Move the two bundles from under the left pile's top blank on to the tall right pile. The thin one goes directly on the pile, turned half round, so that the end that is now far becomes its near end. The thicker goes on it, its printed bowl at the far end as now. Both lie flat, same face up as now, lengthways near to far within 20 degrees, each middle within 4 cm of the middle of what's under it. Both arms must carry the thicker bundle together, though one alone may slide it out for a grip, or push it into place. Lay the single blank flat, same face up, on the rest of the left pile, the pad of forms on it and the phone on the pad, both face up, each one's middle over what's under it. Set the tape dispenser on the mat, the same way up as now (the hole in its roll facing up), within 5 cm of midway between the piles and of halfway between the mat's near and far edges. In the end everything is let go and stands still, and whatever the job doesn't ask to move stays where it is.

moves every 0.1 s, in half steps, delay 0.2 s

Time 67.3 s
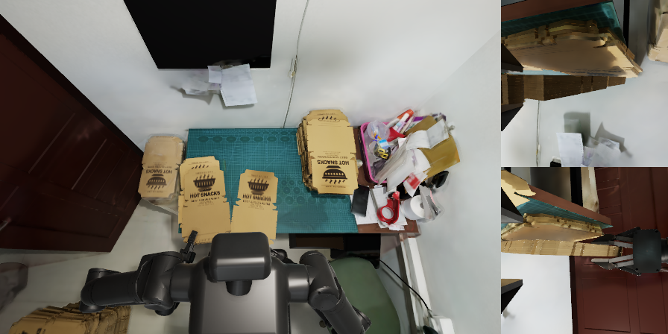C569 R483790270417507555499401510059e584743190 L437791278529506596497400507031e372725222

R461504521
R462500525
R468500521
R474500514
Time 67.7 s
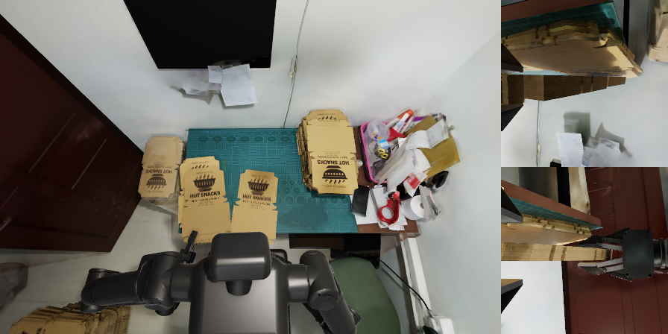C569 R474791271415508552498401511059e578748192 L437791278529506596497400507031e372725222

R487500508
R489500507
R487502508
R487502508
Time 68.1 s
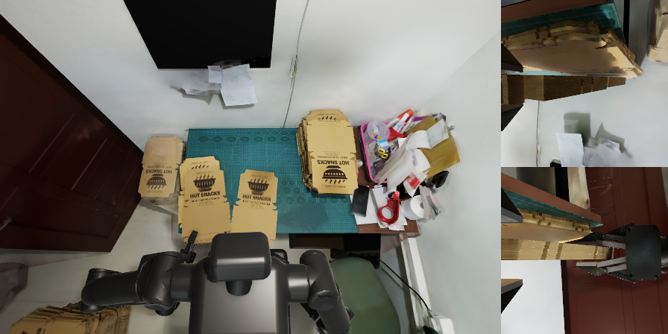C569 R470792274415507552498401511059e574751194 L437791278529506596497400507031e372725222

R490502505
R490500505
R490500505
R492500506e504506514
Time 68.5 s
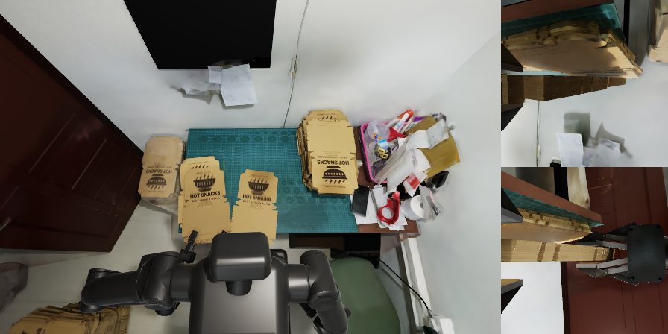C569 R467792276415507552498401511059e572752195 L438791278529506596497400507031e372725222

R492502504e506506515
R495502502
hold
hold
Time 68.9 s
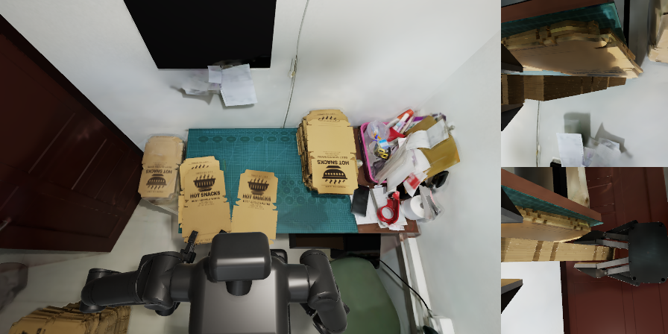C569 R465792277415507552498401511059e572753197 L438791278529506596497400507031e372725222

hold
hold
R500500500500500500460
R500500500500500500460
R500500500500500500460
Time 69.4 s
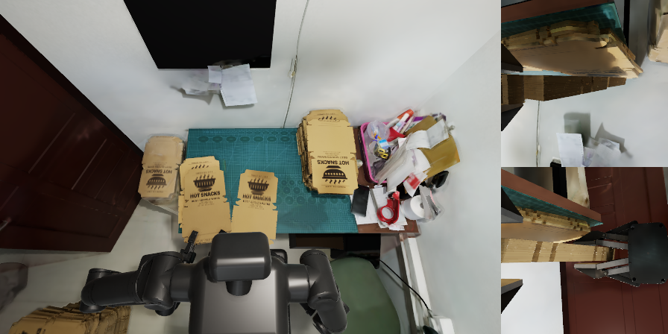C569 R465792277415507552498401511054e572753197 L438791278529506596497400507031e372725222

R500500500500500500471
R501502498500500500479
R501502498500500500479
R500502500500500500480
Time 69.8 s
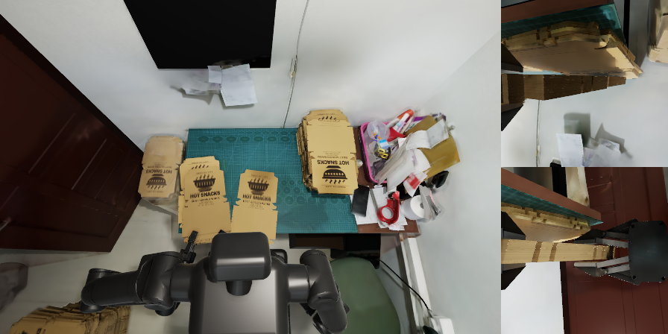C569 R465792277415507552499401511022e572753197 L438791278529506596497400507030e372725222

R502472511508500501490 L502470511514500503490
R506440525518500502490 L504442525528500503490
R529424538518502502490 L529430538529502502490
R551420547513504505490 L551424549527502503490
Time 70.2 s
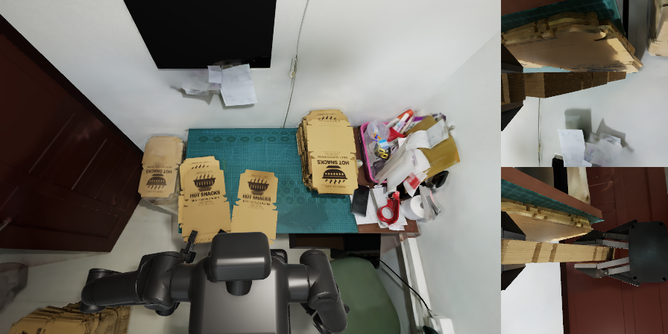C569 R466788278415505552498400506022e574753198 L438787279529500596499400500031e373726222

R567424546509504503490 L565426552517502500490
R571428546508504503490 L570430554511504498490
R565436539505504504490 L564438547510504497490
R557446532505506504490 L556446540509504499490
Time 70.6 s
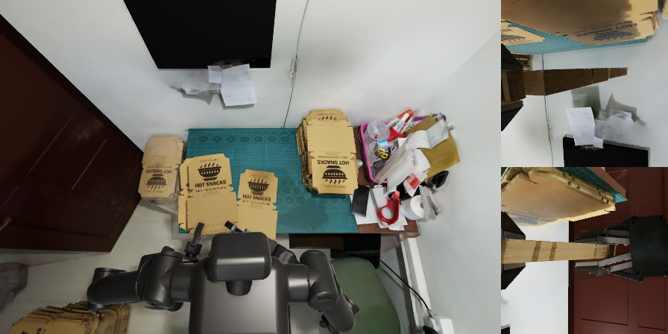C569 R476776286416502555498400501021e581750199 L449776288531491595500400491031e375730223

R552452526505506504490 L552452535509506499490e518526502
R555454525505506504490 L555454536507506498490e520528503
R557456524505508504490 L558456535507508498490
R558456522505508504490 L558458535507508498490
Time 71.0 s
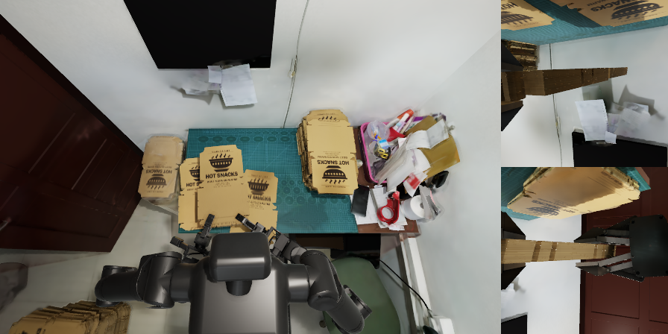C569 R490768293419501558499400500021e590745199 L462767296535490593500401489031e379737225

R559458520503510503490 L560460533507510498490
R560462516503512503490 L563462532507512498490
R562464517503512503490 L563464532507512498490
R538472511503506503490 L539472522507506498490
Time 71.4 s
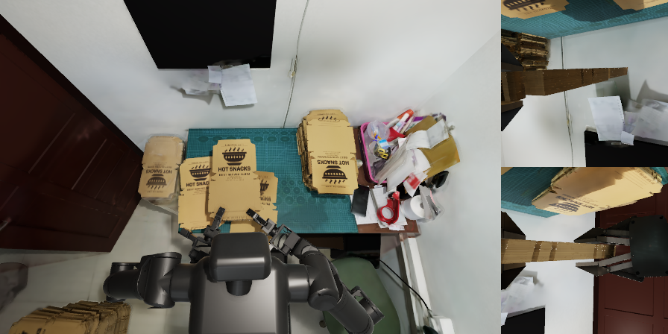C569 R501763297423501563498400499021e595740198 L473762301541489590499401489031e383742228

R537472509505508504490 L542472521507506498490e521520507
R551470511503512503490 L557472526507510498490
R561466513503512503490e527458488 L566468531505512498490
R537472509503506503490e520472496 L542472521507508498490
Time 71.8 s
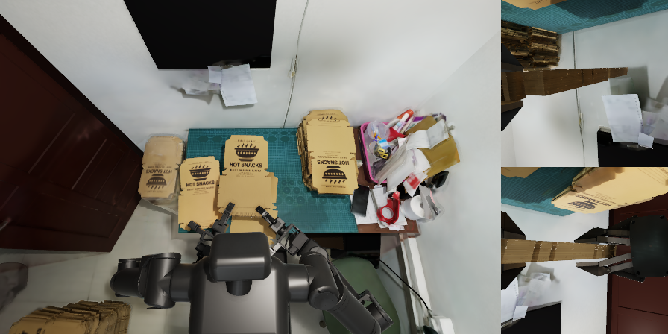C569 R511760300428501569498400499022e599734196 L484759306547489588498401488031e387747231

R537472509505506504490 L542474519507508498490
R552472509503510503490 L557474524504510499490
R562470511503512503490 L569470528505512498490
R536474506505506504490 L542476519507508498490e526518511
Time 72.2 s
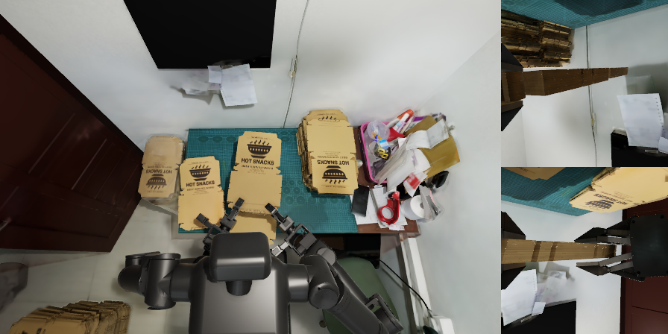C569 R521758302432501574498400499021e603728194 L494757310553489584497401489031e392751235

R538478507503506503490 L543478517507506498490e529518508
R552478507503508503490 L559480520504508499490
R563476509503508503490 L570478524505510498490
R536478506503504503490 L541480516505506498490
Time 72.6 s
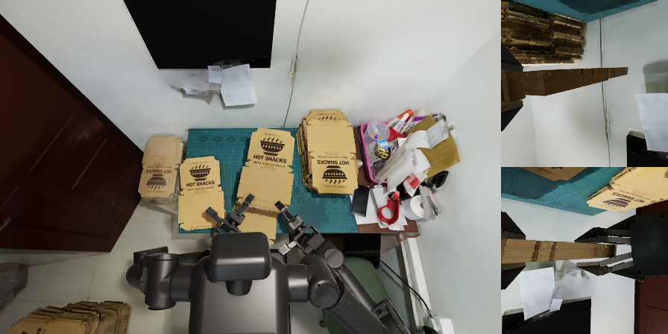C569 R534755304438501579498400499021e605722191 L507754314559488580496401488031e400756240

R535482503503504503490 L542484514503504499490
R551482505503506503490 L560486516503506499490
R563480507506508502490 L571484520505508498490
R535484503506504502490 L542486512505506498490e533512507
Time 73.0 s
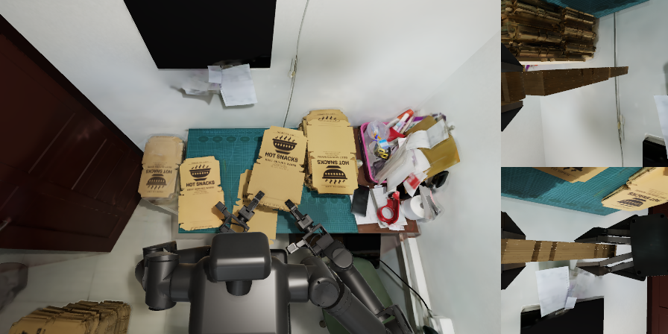C569 R544754305442501582498400500021e606717189 L518753316563488577495401489031e408759244

R535486503503504503490 L543488510503504499490e535512502
R551486505503504503490 L559490512503506499490
R564484505503506503490 L571488516503508499490
R537484504 L543488510
